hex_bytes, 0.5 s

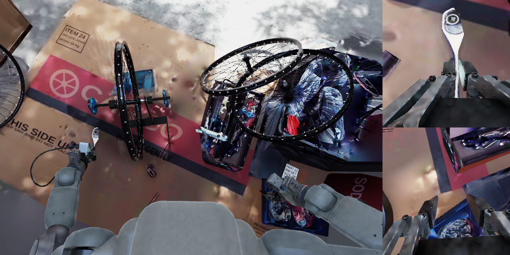R 297 1225 152, -36 89 26, 58 0 81, 49. L -471 1447 369, 5 77 64, 100 0 -9, 8. Camera 1461, 0 95 31, 100 0 0

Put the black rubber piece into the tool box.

80080080080080080082384980979F8027F97DD67D
